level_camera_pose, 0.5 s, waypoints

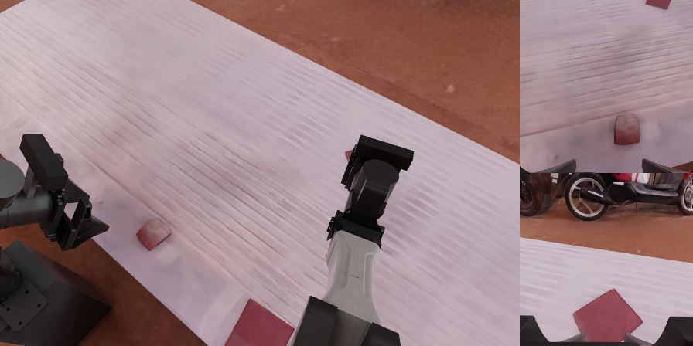R 236 631 392, 37 28 89, 92 -1 -39, 43. L -301 565 257, 58 66 48, 64 0 -77, 74. Camera 698, 0 86 52, 100 0 0
R559658348537528589592499461043 L425641314558566548564500423074

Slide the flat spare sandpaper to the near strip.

R568663365538529588592500461043
